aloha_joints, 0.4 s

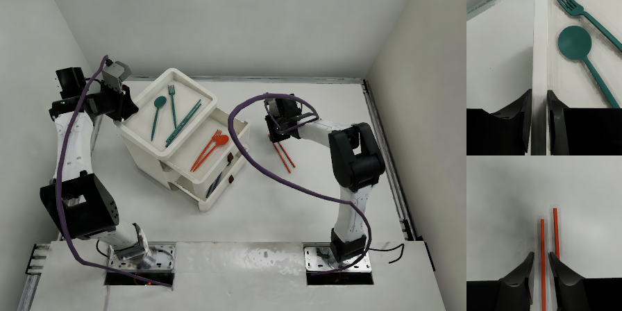R joints 22 115 73 -12 -1 -1, 437 -132 45, 53 22 -82, 39 -92 0, 14. L joints 19 85 79 -40 43 34, 392 333 266, 71 -49 -51, -56 -83 2, 16. Camera -182 37 964, 50 -1 -87, 0 -100 2
[0.337, 1.488, 1.385, -0.691, 0.759, 0.598, 0.17, 0.380, 1.999, 1.274, -0.213, -0.023, -0.019, 0.15]

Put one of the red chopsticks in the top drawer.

[0.337, 1.488, 1.385, -0.691, 0.759, 0.598, 0.00, 0.378, 2.046, 1.284, -0.217, -0.022, -0.025, 0.15]
